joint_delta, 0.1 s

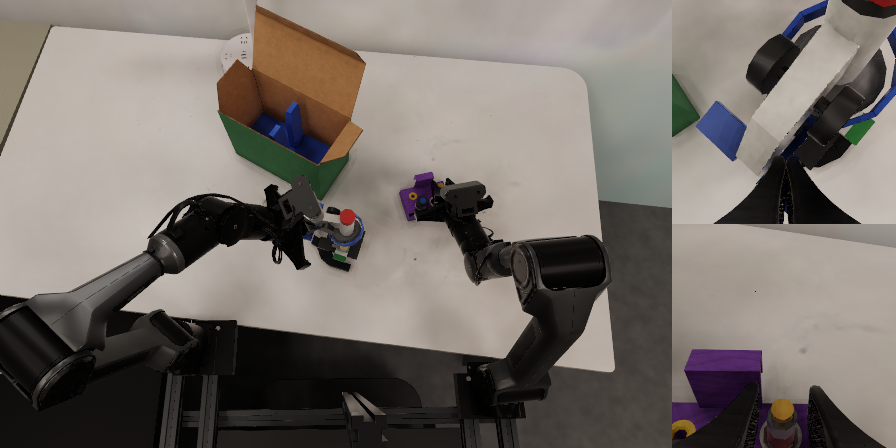R joints 6 111 -27 -7 -59 3, 393 -184 50, 87 29 -39, 31 -95 -2, 25. L joints -33 75 -41 -21 33 42, 234 83 127, 29 -47 -83, -87 -50 -1, 0. Camera -23 2 878, 34 4 -94, 12 -99 0

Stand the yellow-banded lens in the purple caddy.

R568387541567577478499 L500503499502508501500
